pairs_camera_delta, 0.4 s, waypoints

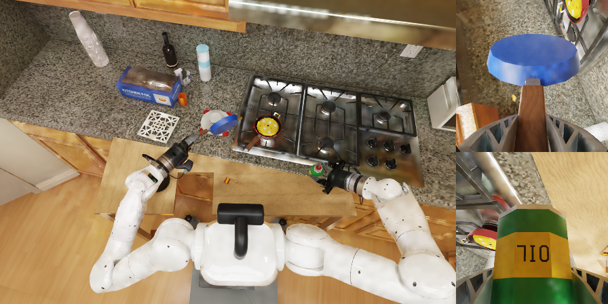R 356 72 1043, -56 -21 80, -55 82 -17, 50. L -128 -69 1030, 63 -65 43, -28 32 90, 22. Camera 1102, -1 -47 -88

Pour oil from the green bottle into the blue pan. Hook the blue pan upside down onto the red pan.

R: position x=+31 y=+41 z=+5 rotation rx=-0.1 ry=-0.1 rz=+0.2 grip=-42 | L: position x=-2 y=+0 z=-1 rotation rx=-7.7 ry=+3.0 rz=-2.0 grip=-22
